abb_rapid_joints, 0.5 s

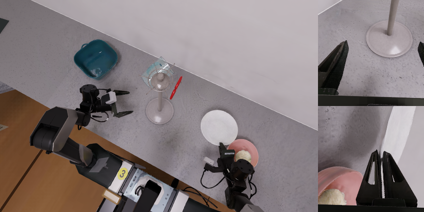R joints 15 93 -22 -42 11 -97, 331 -200 135, 72 43 -55, 49 25 83, 4. L joints 15 92 -18 -44 -56 31, 311 265 161, 62 -71 -33, -75 -66 -1, 88. Camera 128 7 990, 27 14 -95, 46 -89 0
T_ROB_R: MoveAbsJ [14.9,93.0,-21.6,-42.5,10.6,-97.3], vmax, fine, tool0;
T_ROB_R: g_MoveTo 3.9;
T_ROB_L: MoveAbsJ [14.5,92.0,-18.0,-43.8,-55.8,30.8], vmax, fine, tool0;
T_ROB_L: g_MoveTo 88.0;

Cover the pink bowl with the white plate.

T_ROB_R: MoveAbsJ [-8.9,86.9,-20.0,-32.1,31.7,-110.1], vmax, fine, tool0;
T_ROB_R: g_MoveTo 0.0;
T_ROB_L: g_MoveTo 88.2;
